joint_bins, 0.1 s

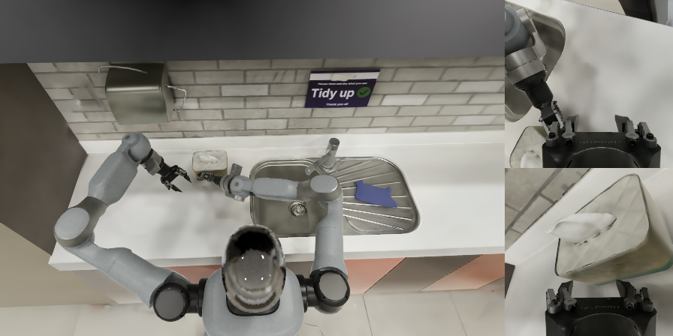R joints -161 -80 100 81 155 11 21, 617 207 48, 55 61 -56, 6 -70 -71, 70. L joints 132 29 -92 -79 -32 -44 79, 497 268 157, -5 -48 -87, -51 77 -39, 57. Camera -193 17 1281, 57 -3 -82, -4 -100 1

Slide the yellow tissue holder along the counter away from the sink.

124 123 134 120 126 128 132 175 128 128 128 128 128 128 128 143
